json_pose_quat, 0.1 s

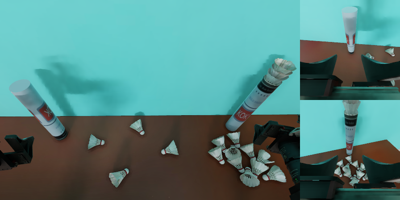R 389 -431 270, 95 -27 -16, -27 -96 5, 87. L 357 375 267, 97 14 -20, 13 -99 -5, 87. Camera 150 0 703, 64 -5 -77, -3 -100 4
{"right": {"position": [0.389, -0.431, 0.270], "rotation": [0.108, 0.756, -0.085, 0.640], "gripper": 0.087}, "left": {"position": [0.357, 0.375, 0.267], "rotation": [0.060, -0.775, -0.037, -0.628], "gripper": 0.087}}

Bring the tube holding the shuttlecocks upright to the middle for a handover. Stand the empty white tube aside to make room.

{"right": {"position": [0.411, -0.452, 0.246], "rotation": [0.124, 0.708, -0.118, 0.685]}, "left": {"position": [0.372, 0.379, 0.249], "rotation": [0.065, -0.724, -0.058, -0.685]}}
